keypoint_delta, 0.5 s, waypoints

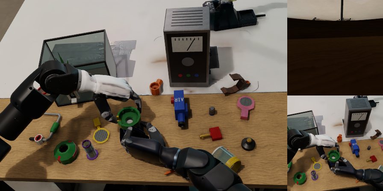R -131 678 461, -38 21 90, -92 0 -38, 47, tips -18 69 182, -20 138 190, -26 87 129, -44 91 126, -64 96 121. L -138 636 468, 20 87 -45, 92 -1 39, 57, tips 9 85 159, 9 168 163, 19 114 109, 36 109 105, 54 114 103. Camera 710, -11 76 64, 99 14 0

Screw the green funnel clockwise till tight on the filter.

R499510495458507480545507517t500500500i500500500 L500501499519501507478501491t500496500i499508498r500500500
